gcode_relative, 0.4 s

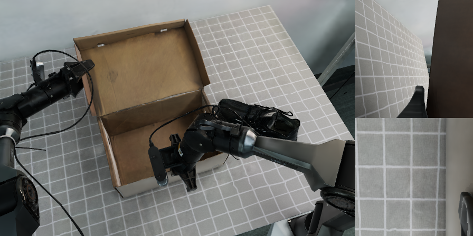R 227 6 107, 0 26 -97, 100 2 1, 3. L 539 166 200, 50 -84 -21, -18 -34 92, 70. Camera 26 58 810, 44 -13 -89, -28 -96 0

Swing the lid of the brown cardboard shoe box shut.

T1 G91 G1 X0.0 Y0.0 Z0.0 A0.0 B0.0 C0.0 S0.4
T2 G91 G1 X-43.1 Y-3.5 Z33.9 A7.5 B-14.3 C-4.3 S66.8
